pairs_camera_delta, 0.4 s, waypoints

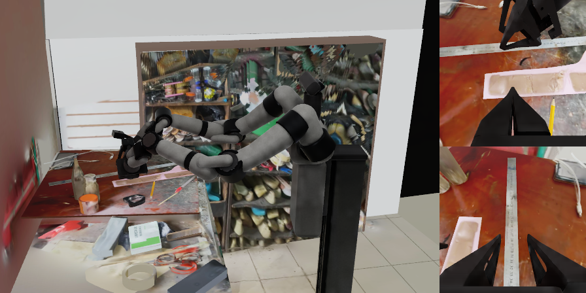R -382 73 1877, -63 77 -3, -41 -30 86, 48. L -324 109 1772, -21 48 85, 95 -11 30, 0. Base. Camera 740, 0 -94 -34

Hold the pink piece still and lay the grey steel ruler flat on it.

R: position x=-1 y=+0 z=-3 rotation rx=+0.1 ry=-0.2 rz=+0.2 grip=+2 | L: position x=+0 y=-3 z=+2 rotation rx=+0.0 ry=+0.1 rz=+0.3 | base forward=+0 left=+0 turn_left=+0.0
